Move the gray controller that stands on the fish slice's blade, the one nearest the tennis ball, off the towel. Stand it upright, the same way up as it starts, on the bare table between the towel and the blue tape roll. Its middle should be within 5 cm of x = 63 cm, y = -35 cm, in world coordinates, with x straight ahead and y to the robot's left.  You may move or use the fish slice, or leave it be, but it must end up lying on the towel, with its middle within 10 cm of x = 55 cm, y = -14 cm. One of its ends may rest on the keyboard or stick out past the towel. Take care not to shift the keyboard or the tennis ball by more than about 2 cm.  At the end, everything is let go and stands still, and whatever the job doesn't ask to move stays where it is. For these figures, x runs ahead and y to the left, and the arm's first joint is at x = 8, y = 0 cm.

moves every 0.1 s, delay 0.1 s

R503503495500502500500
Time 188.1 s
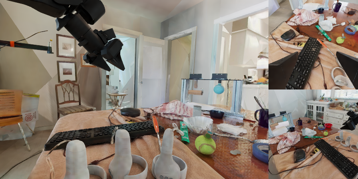C505 R486495373557565550566500425087

R506507490500504501500
R513513478500508501500
R519517469500511501500
R525523461500514501500
R527526456500516501500
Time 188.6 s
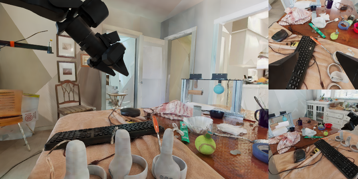C505 R493503362563566541554501416086

R528528454499517501500
R528527454499517502500
R526525458499516502500
R523523461500515501500
R519518470500511501500
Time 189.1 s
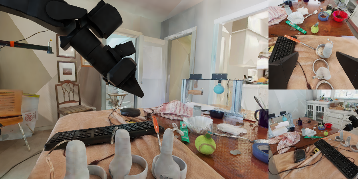C505 R506515340570568521529501404086

R515515474500510501500
R510509483500506500500
R507507488500504500500
R503503496
hold
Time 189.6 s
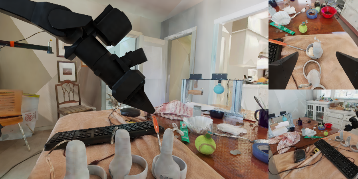C505 R512520331571569514518501402086

hold
hold
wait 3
R504504500
R508510499
R516522501
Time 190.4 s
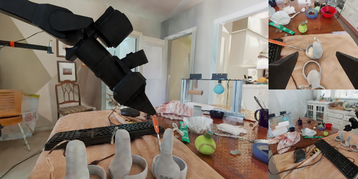C505 R513522332571569514518501402086

R522532501
R525536502500501500500
R524534502
R520528503
R515523503
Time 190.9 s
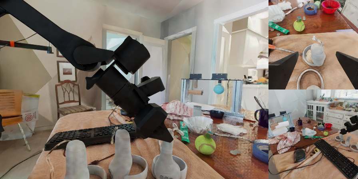C505 R524538333571569514518501402086

R510515502
R507510501
R503505500
hold
hold
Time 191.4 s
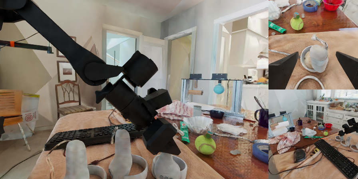C505 R527543333571569514518501402086

hold
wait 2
R500500501500500500460
R500500501500500500460
R500500500500500500460
R501500499500500500460
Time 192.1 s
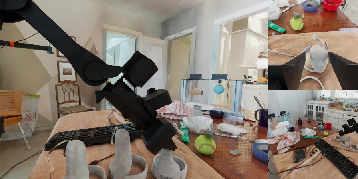C505 R527543333571569513518501402033

R500499500500500500468
R500499500500500500470
R500500500500500500471
R500500500500500500471
hold
R500498500
R500495500
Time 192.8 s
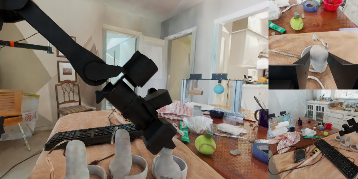C505 R527543333571569513517501402030

R500491500
R501487500
R501482500
R500479500
R500482501
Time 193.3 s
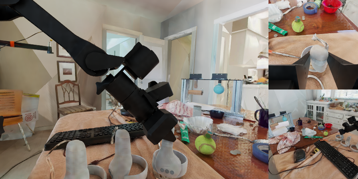C505 R527536333571569513517501402030

R500487500
R500493500
R500497500
hold
hold
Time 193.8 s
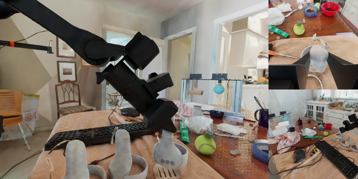C505 R527533333571569513517501402030

R506499500
R512500500
R525499500
R535499499500501500490
R548499500500502500490
R556500500
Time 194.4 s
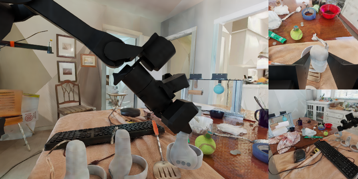C505 R541534333571570512516501401030

R561501500500502500490
R562501500500502500490
R560503500500502500490
R558502500500502499490
R547509499
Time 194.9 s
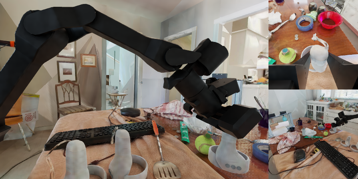C505 R571536334571570510513501401030

R537514499
R521518500
R508518500
R502515500
R501511500
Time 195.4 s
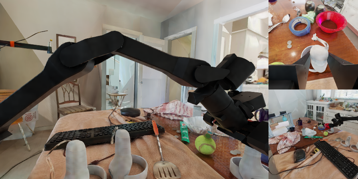C505 R581545333571570509512501401030

R500505500
R499503500
hold
R500502500
R500503500
R499502500
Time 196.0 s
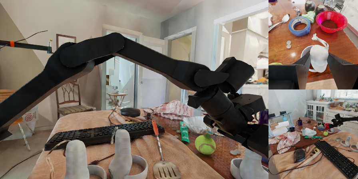C505 R581545333572569509512501401030

hold
R500501500500500501529
R500501500500500501529
R500501500500500500528
R500499500500500499507
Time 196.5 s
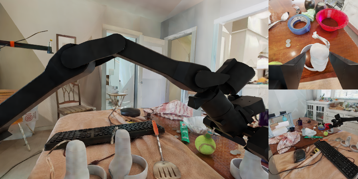C505 R580547333570570509512501401061

R501497500
R501498500
hold
hold
R498497499500500500528
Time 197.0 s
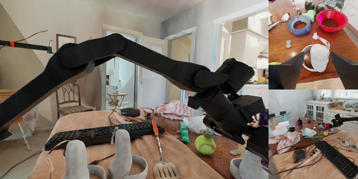C505 R581546333571569509512501401059

R495494499500500500528
R490488500500500500515
R487481498
R481474498
R478468498
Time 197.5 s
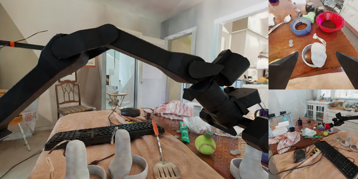C505 R576538333571569509512501401086

R478470498
R479473497
R485481499
R490488499
R496495500
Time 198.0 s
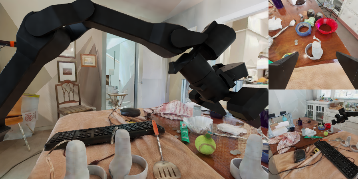C505 R567525332572569509512501401086

hold
hold
hold
hold
hold
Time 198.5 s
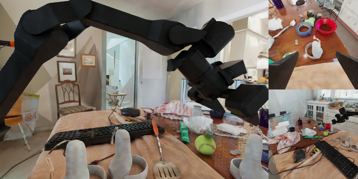C505 R567525332572569509512501401086

hold
hold
hold
hold
hold
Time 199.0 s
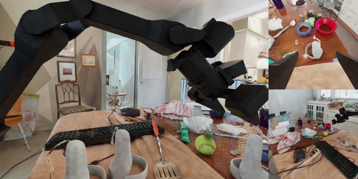C505 R567525332572569509512501401086

hold
hold
hold
hold
hold
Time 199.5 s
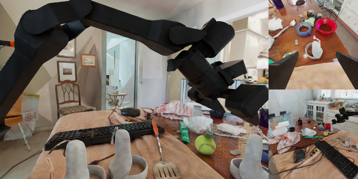C505 R567525332572569509512501401086

done
